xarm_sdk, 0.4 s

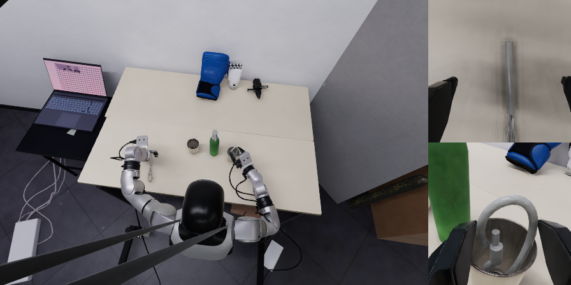R 374 -99 103, 80 58 -15, 59 -80 10, 46. L 325 337 54, 40 11 -91, 24 -97 -1, 81. Camera -96 -24 1053, 47 3 -88, 11 -99 2
right.set_servo_cartesian([374.1, -98.7, 103.5, 144.5, -79.6, 71.6])
right.set_gripper_position(479)
left.set_servo_cartesian([325.2, 337.0, 53.7, -179.5, -24.1, 13.7])
left.set_gripper_position(842)

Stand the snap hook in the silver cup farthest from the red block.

right.set_servo_cartesian([372.4, -96.3, 96.9, 148.0, -79.3, 68.9])
right.set_gripper_position(22)
left.set_servo_cartesian([325.2, 337.0, 53.7, -179.6, -24.1, 13.6])
left.set_gripper_position(850)
